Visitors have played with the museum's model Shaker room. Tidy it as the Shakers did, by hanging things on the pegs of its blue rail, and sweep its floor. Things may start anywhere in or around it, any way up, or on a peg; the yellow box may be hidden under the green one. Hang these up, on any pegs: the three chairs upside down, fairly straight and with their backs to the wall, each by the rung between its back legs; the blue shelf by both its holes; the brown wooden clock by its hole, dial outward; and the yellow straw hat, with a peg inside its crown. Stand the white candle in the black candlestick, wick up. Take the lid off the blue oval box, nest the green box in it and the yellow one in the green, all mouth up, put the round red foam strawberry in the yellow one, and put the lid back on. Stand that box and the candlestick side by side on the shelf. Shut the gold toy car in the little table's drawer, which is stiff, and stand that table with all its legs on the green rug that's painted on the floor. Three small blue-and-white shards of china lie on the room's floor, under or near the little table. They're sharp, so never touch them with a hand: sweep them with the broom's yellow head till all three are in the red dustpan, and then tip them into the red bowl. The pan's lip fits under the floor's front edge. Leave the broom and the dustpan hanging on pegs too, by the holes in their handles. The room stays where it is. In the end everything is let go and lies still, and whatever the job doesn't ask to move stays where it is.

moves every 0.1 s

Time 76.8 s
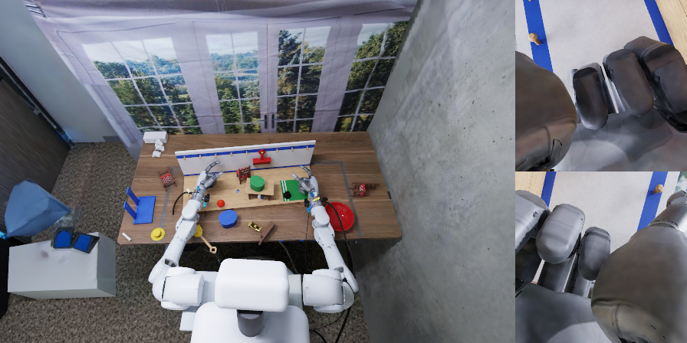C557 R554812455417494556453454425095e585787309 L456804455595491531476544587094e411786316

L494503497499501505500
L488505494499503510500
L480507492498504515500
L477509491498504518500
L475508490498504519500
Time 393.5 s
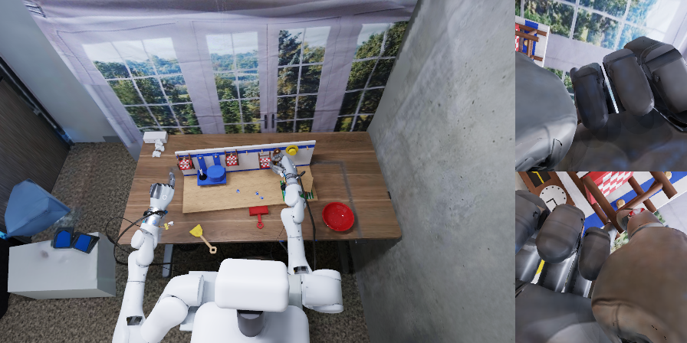C557 R520787457435555552436498423006e547793311 L395778417450540576530425559092e397775263

R493498506500500504496
R493499506499500504496e505499507
R495498505499500503496e508499508
R496499503
R496498501
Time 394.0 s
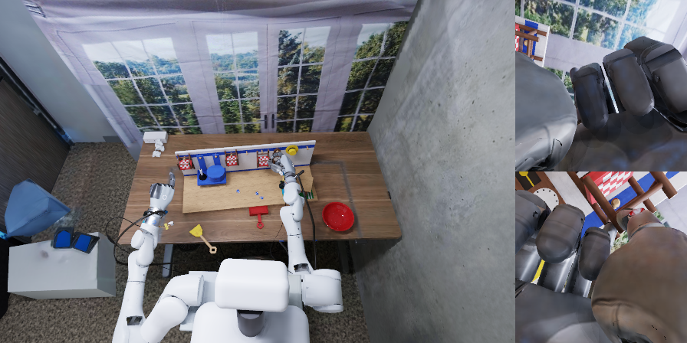C557 R518786459433553552436494423006e548793313 L395778417450540576530425559092e397775263

R498499501
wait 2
R498499503
R498500506499501500496
R498499508
R496498508498501501496
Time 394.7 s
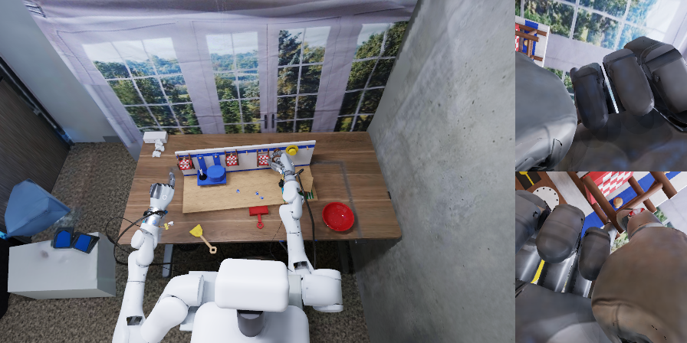C557 R518787461433554552435493424006e548792315 L395778417450540576530425559092e397775263

R497498505
R496498505e507498507
R496499506e508498508
R498500508
R497499508
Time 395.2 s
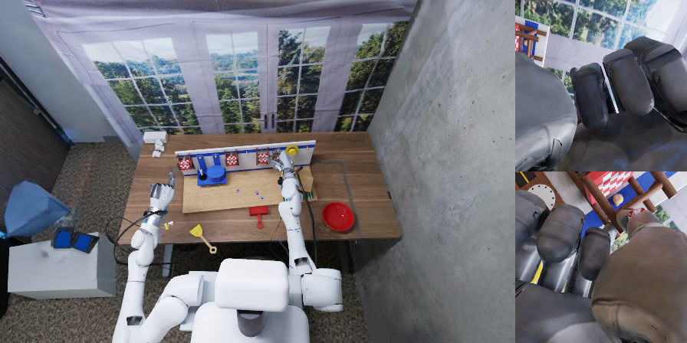C557 R517787464433554551435491424006e549791318 L395778417450540576530425559092e397775263

R498502506
R498504504
R499506503
R499504502
hold
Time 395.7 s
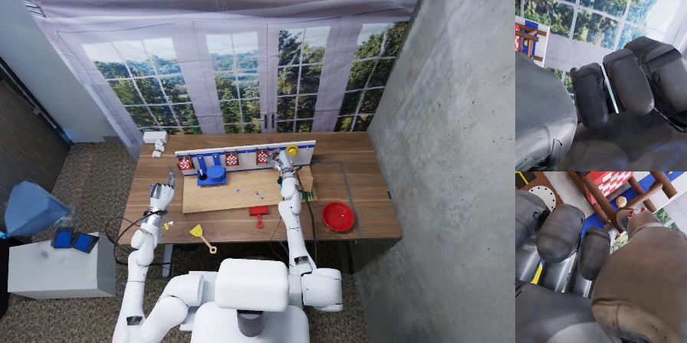C557 R517789466433554552435492424006e549791319 L395778417450540576530425559092e397775263

Re504500501
Re504500501
hold
hold
hold
R500500500500500500514
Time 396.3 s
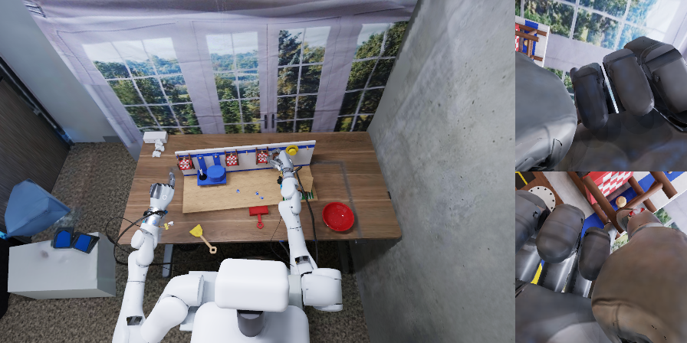C557 R517789466433553552435492424006e550790320 L395778417450540576530425559092e397775263

R500500500500500500513
R500500500500500500507
hold
hold
hold
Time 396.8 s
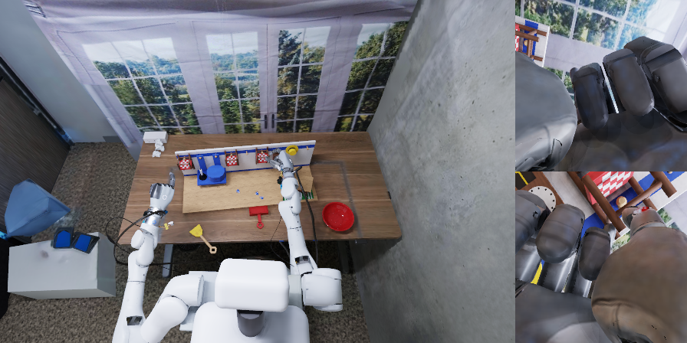C557 R517789466433553552435492424014e550791320 L395778417450540576530425559092e397774262

R502501498500500500514 L508509493497502502500
R504502495500500500514 L517518485494503503500
R508498492500500500507 L522524481492503504500
R512494491 L522525480492503504500
R515491492 L522526480492504504500
